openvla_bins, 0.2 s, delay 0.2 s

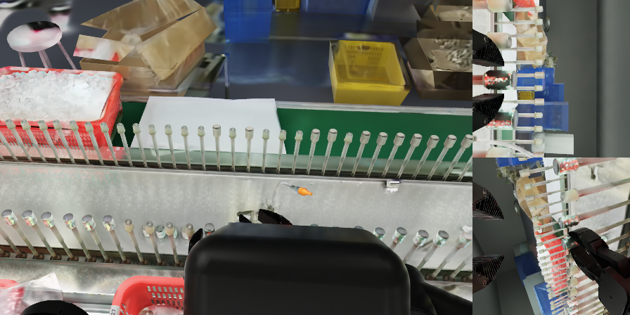R 34 129 787, -56 -32 76, -83 13 -55, 44. L -66 192 932, 5 -75 66, 100 4 -4, 35. Camera 1063, 0 -67 -75

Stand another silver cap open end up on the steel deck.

128 128 128 128 128 128 107 128 129 129 128 128 128 87
